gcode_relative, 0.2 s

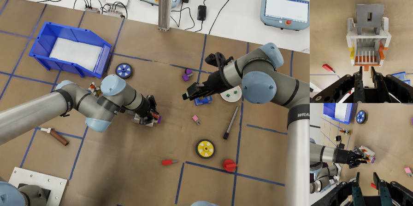R 535 -193 250, -28 61 -74, 31 -67 -67, 38. L 474 -77 89, -2 -50 -87, 100 -4 0, 24. Camera 256 -122 972, 30 7 -95, 22 -98 0

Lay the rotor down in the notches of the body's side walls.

T1 G91 G1 X0.0 Y0.0 Z0.0 A0.0 B0.0 C0.0 S38.1
T2 G91 G1 X0.0 Y4.9 Z8.5 A0.0 B0.0 C0.0 S24.0
